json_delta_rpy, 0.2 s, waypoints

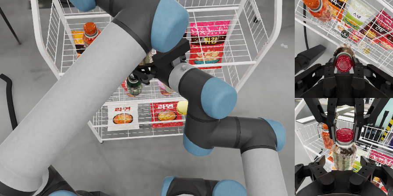R 393 -26 650, 74 48 -47, 55 -84 0, 85. L 427 -8 699, -1 1 -100, 53 -85 -1, 38. Camera -13 -1 1238, 42 -3 -91, -7 -100 0

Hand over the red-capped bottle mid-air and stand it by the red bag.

{"right": {"position": {"x": 18.0, "y": 11.8, "z": -4.7}, "rotation": {"roll": 0.1, "pitch": -0.1, "yaw": 0.0}, "grip": 0.95}, "left": {"position": {"x": -13.5, "y": -7.0, "z": 2.3}, "rotation": {"roll": 0.0, "pitch": 0.0, "yaw": 1.2}, "grip": 0.00}}
